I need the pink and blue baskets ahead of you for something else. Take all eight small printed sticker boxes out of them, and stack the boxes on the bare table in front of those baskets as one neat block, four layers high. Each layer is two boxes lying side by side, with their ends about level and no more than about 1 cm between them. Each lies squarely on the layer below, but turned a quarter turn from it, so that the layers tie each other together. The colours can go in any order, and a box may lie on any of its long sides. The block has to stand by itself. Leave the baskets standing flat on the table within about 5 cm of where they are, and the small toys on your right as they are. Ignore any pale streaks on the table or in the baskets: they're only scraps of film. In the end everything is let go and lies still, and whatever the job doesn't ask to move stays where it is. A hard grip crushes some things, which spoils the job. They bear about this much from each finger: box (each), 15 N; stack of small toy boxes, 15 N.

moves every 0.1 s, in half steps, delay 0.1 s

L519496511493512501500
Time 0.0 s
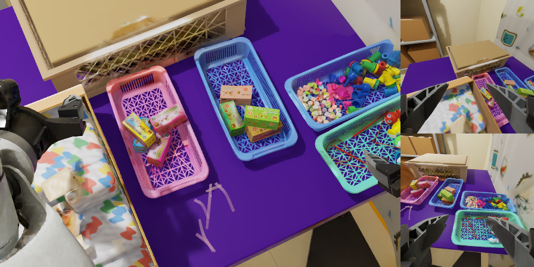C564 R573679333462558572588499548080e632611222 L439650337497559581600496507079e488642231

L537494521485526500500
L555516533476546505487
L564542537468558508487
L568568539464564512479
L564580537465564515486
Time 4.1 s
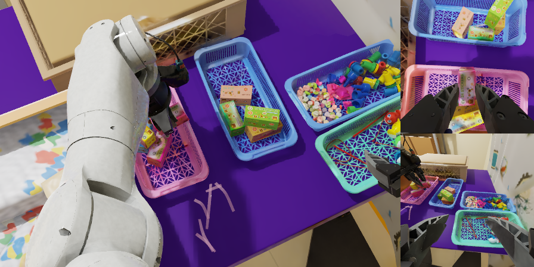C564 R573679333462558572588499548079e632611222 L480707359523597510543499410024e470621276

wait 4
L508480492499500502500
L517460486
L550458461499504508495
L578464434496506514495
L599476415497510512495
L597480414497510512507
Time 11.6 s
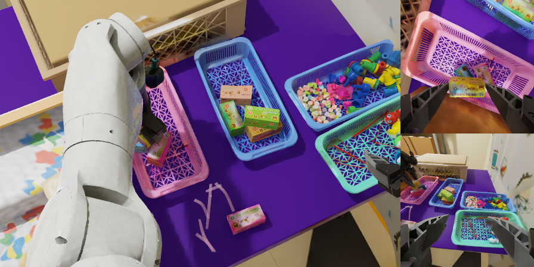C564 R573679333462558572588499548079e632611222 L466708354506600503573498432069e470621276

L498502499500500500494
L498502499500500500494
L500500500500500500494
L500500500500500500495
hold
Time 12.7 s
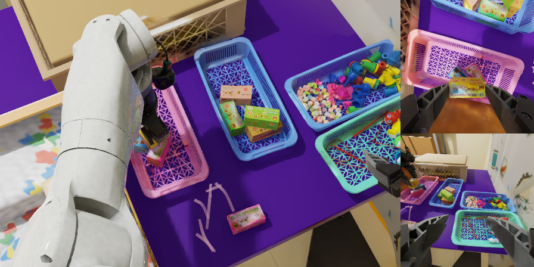C564 R573679333462558572588499548079e632611222 L471703350506600501555498416060e466622272

L563478451500574504500
L562484449500574504500e462484481
L563486451500574504500e463476490
L559486450500576504500
L566488450501576503500
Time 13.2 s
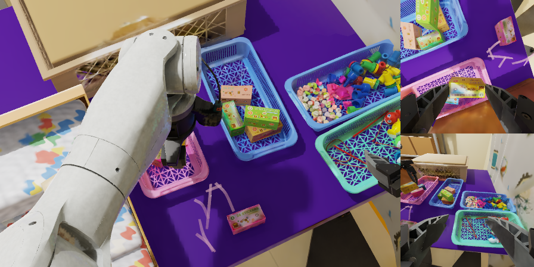C564 R573679333462558572588499548079e632611222 L488698338504600499491499400060e458620266

L566494450501574503500
L563498451502574505500e483478508
L560506452503574503500e485474515
L559512452503574503500
L555526454501570503500
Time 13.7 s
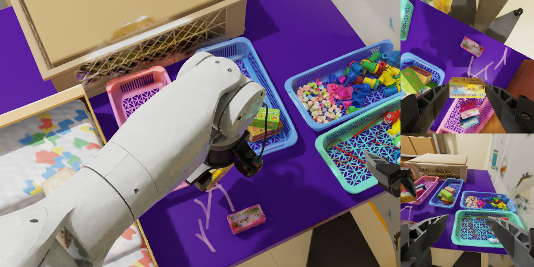C564 R573679333462558572588499548079e632611222 L505698326501600499431500428060e455617267

L553536460502566501500
L534540473502548501500e507492518
L519540482501534503500e506492520
L502524495500518504500
L499510497
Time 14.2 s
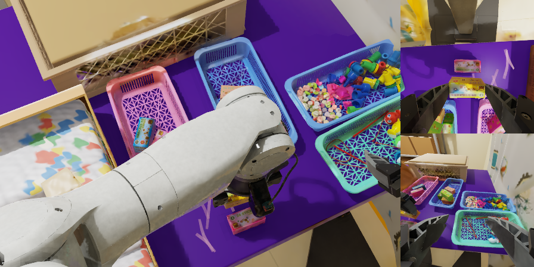C564 R573679333462558572588499548079e632611222 L514706319501600499407500464060e456616270

L497500503
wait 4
L497518501498500499500
L497536501496502498500
L498542499
L499538497496500498500
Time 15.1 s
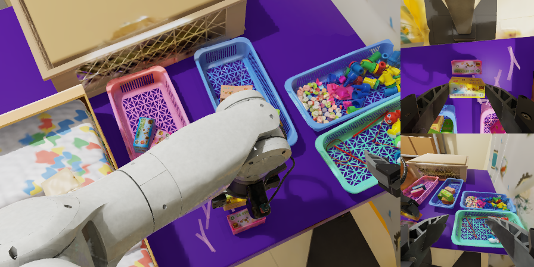C564 R573679333462558572588499548079e632611222 L514710319501600498406500466060e458617271

L501530498
L499524497
L501516498
L501512498
L503506499500500500516
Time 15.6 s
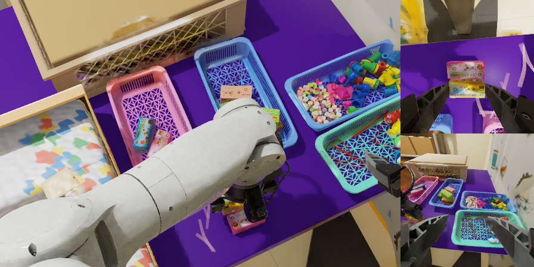C564 R573679333462558572588499548079e632611222 L514716319502600497406500466060e460619271

L501504498500500500516
L501502498500500500510
hold
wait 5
L501474503
L502450505500498500500
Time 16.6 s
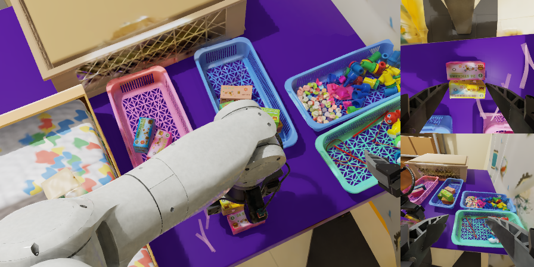C564 R573679333462558572588499548079e632611222 L514716319501600496406500466075e461619272

L511434540503468499495
L519434572504440500495
L530436594504430500494
L531442599504428502494
L533452604502426501494e561480564
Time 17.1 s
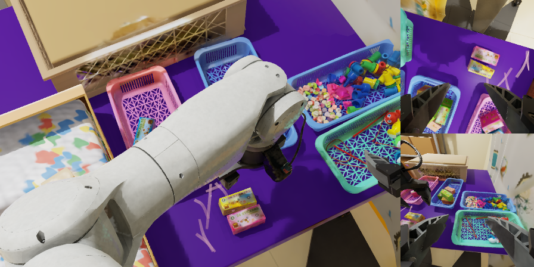C564 R573679333462558572588499548079e632611222 L518702333500600499428500431068e466617277

L533460604502426501494e572470569
L524480605503436503494
L526500595501442503494
L517518565499458502494
L511524540498474499494
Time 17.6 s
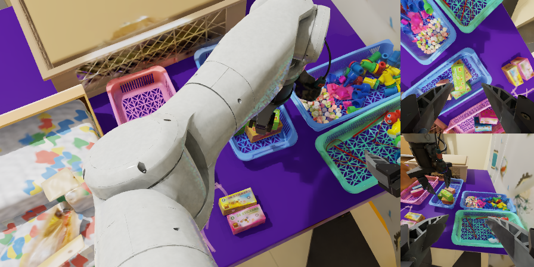C564 R573679333462558572588499548079e632611222 L525697357498600501477501403058e485613291

L502518516498486499494
L503504503498496499494
L502498501499498497494
L504498502499500497494
L503498499499500497494
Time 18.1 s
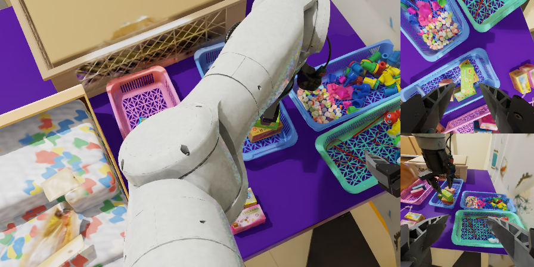C564 R573679333462558572588499548079e632611222 L526700361497600501485500401047e493612293

L503498499
hold
hold
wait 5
L499514502
L499528502499502497500
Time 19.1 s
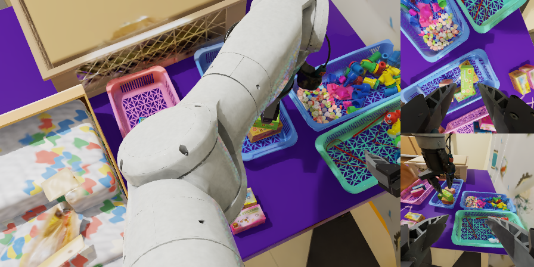C564 R573679333462558572588499548079e632611222 L526700361498600500485500401043e493612293

L501536498
L501538498
L503526497500500500495
L503514497500500500495
L503506499500500500494
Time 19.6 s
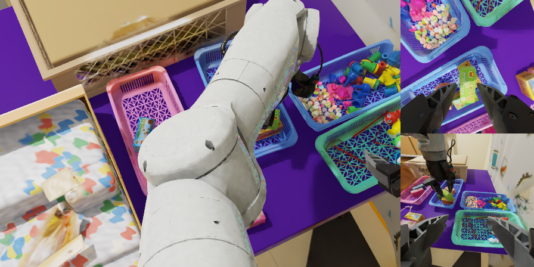C564 R573679333462558572588499548079e632611222 L525707361499600500484500401040e497612293

L503504497500502500494
L505502498500502500494
L503502499500502500494
L503502499500500500494
L504502500500500500494
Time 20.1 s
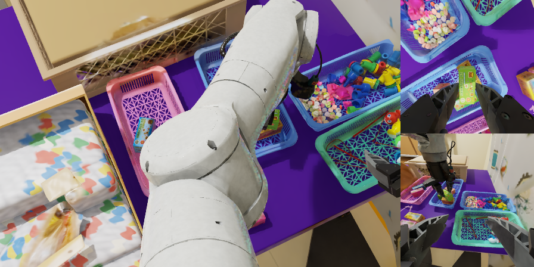C564 R573679333462558572588499548079e632611222 L525708361499600500484500401030e498613293

L503502499500500500494
L500502500500500500495
hold
hold
hold
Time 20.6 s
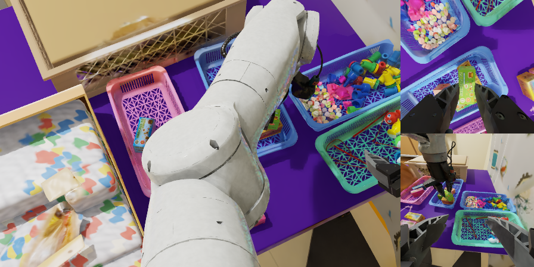C564 R573679333462558572588499548079e632611222 L525708361499600500484500401023e497613293

hold
L500478491500508500500
L498456484500516500500
L491450457502538501495
L488452433502560501495
L484468412500568500494
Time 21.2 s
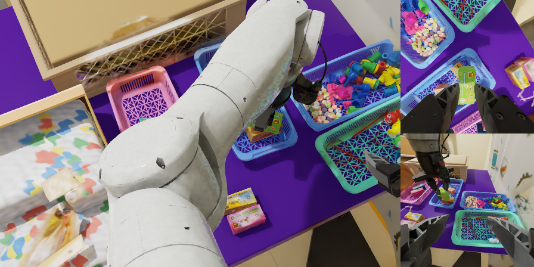C564 R573679333462558572588499548079e632611222 L525701354500600499465499406022e485613290

L487476407503568499507
L485492401502568501500e412480467
L484502397500570500500e423472472
L483518401500564500500
L482532407500556500500
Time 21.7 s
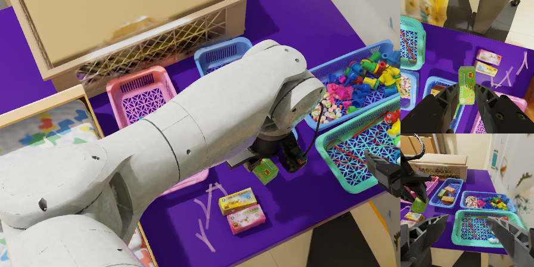C564 R573679333462558572588499548079e632611222 L521698330501600500418500443022e463611281

L488534433500538500500
L491532457499522502500
L494518484501508503500
L498506495e498494504
L498500504e498492505
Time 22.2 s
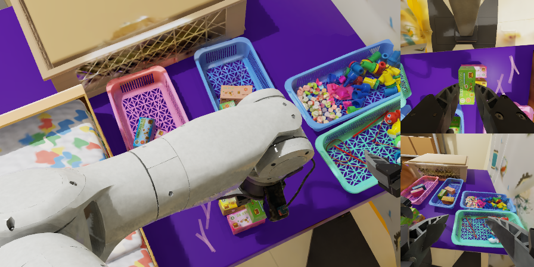C564 R573679333462558572588499548079e632611222 L519705317500600499406500465022e458611277

hold
hold
hold
L498504504
L498510504
L498518504501500498500
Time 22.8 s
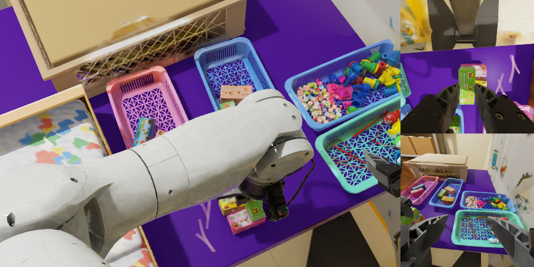C564 R573679333462558572588499548079e632611222 L519705318500600500406500465022e458611277

L498520499
L496516500
L497512501
L499506502500502500517
L498504499500502500517
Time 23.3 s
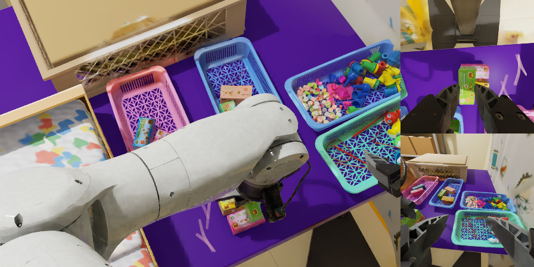C564 R573679333462558572588499548079e632611222 L519708318501600500407501465025e458612277

L498502499501500503511
hold
hold
hold
hold
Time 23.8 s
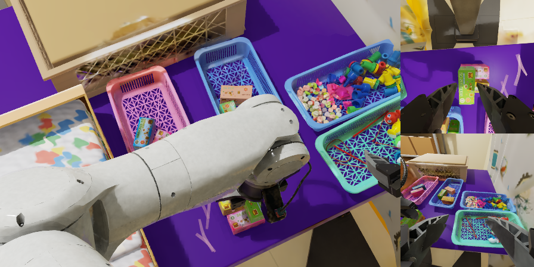C564 R573679333462558572588499548079e632611222 L519709318501600500407501465039e458612277

L497474501
L497448503
L459440534495470496518
L419448560492442494518
L387470583491428496529
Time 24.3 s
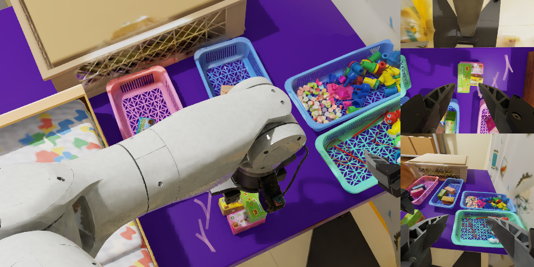C564 R573679333462558572588499548079e632611222 L514700321502600496412500453051e455609277

L387488583492430494521
L380510583492432494512
L383520582492434492500
L399534571494444493500
L413542562496454494500
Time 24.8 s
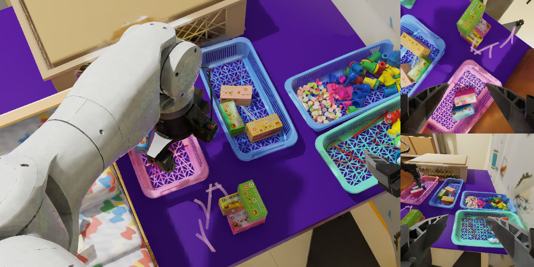C564 R573679333462558572588499548079e632611222 L486701340511599492452499412076e453607276

L441540539497468497500
L460532526499480497500
L486518511499490497500
L498506505
L505498504
